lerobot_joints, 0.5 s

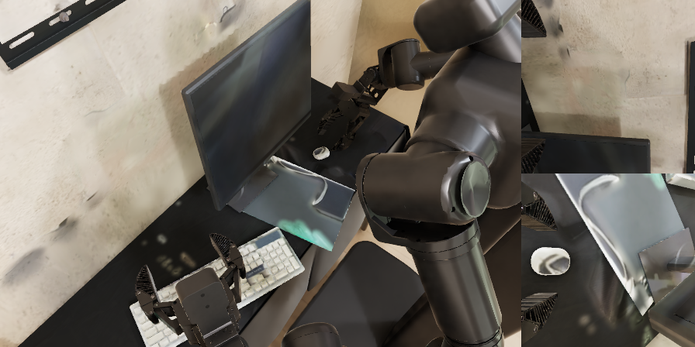R joints -1 -51 33 -102 -12 26 35, 351 -199 56, 24 53 -81, 91 -42 0, 72. L joints 35 10 76 -142 35 42 -67, 265 441 452, 89 -36 -27, -38 -93 0, 105. Camera -27 570 1062, 38 -44 -82, -77 -63 -2
{"right_j1.pos": -1.2, "right_j2.pos": -51.0, "right_j3.pos": 33.0, "right_j4.pos": -102.4, "right_j5.pos": -11.6, "right_j6.pos": 26.0, "right_j7.pos": 35.0, "right_grip.pos": 68, "left_j1.pos": 35.2, "left_j2.pos": 9.9, "left_j3.pos": 75.7, "left_j4.pos": -142.0, "left_j5.pos": 34.9, "left_j6.pos": 42.2, "left_j7.pos": -67.3, "left_grip.pos": 100}

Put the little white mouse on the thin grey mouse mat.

{"right_j1.pos": -3.1, "right_j2.pos": -45.7, "right_j3.pos": 35.3, "right_j4.pos": -94.5, "right_j5.pos": -8.6, "right_j6.pos": 22.6, "right_j7.pos": 34.5, "right_grip.pos": 21, "left_j1.pos": 35.2, "left_j2.pos": 9.9, "left_j3.pos": 75.7, "left_j4.pos": -142.0, "left_j5.pos": 34.9, "left_j6.pos": 42.2, "left_j7.pos": -67.3, "left_grip.pos": 100}
